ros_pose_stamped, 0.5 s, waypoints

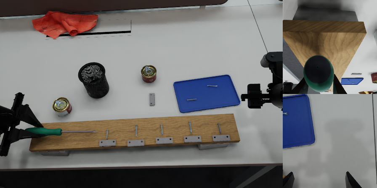R 336 -295 123, 49 0 -87, 0 -100 0, 60. L 245 322 100, 3 -53 -85, 100 5 1, 26. Camera -3 -10 691, 53 7 -85, 3 -100 -7
right_pose: {position: {x: 0.3363, y: -0.2953, z: 0.1228}, orientation: {x: -0.967, y: -0.002, z: -0.256, w: 0.000}}
right_gripper: {position: 0.0597}
left_pose: {position: {x: 0.2447, y: 0.3221, z: 0.1001}, orientation: {x: 0.664, y: 0.696, z: -0.186, w: 0.201}}
left_gripper: {position: 0.0259}

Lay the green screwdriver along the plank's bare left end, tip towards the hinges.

right_pose: {position: {x: 0.3362, y: -0.2952, z: 0.1226}, orientation: {x: -0.967, y: -0.003, z: -0.255, w: -0.001}}
right_gripper: {position: 0.0601}
left_pose: {position: {x: 0.2406, y: 0.3190, z: 0.1008}, orientation: {x: 0.660, y: 0.696, z: -0.201, w: 0.200}}
left_gripper: {position: 0.0150}
